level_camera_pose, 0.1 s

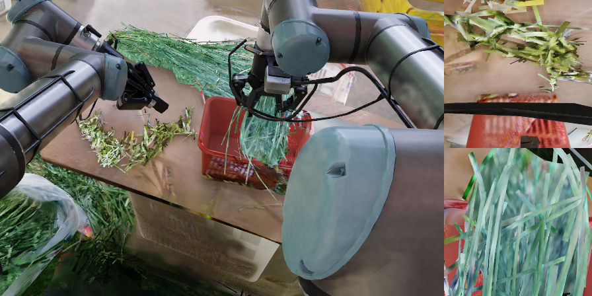R 151 698 707, 0 100 0, -100 0 6, 44. L -48 735 755, 81 57 -13, 17 0 99, 0. Camera 847, 8 75 66, 99 -10 0
R538674427500600500400500506044 L488684439581557487517500599000

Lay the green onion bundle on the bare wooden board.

R548674421500600500401500517044 L488684439581557486517500599000
